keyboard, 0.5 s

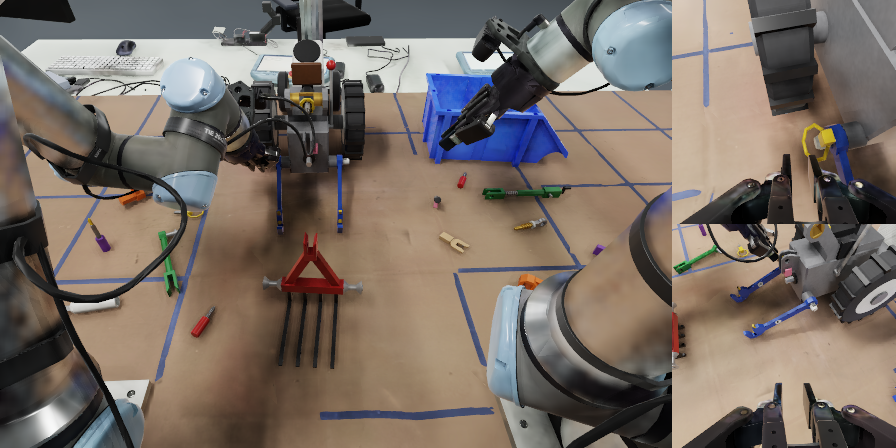R 195 355 569, -54 82 20, 33 -1 94, 22. L -158 483 665, 10 82 57, 99 0 -16, 18. Camera 562, 1 70 71, 100 -1 0

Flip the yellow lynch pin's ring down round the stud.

R> x1 L> d4 f1 x1
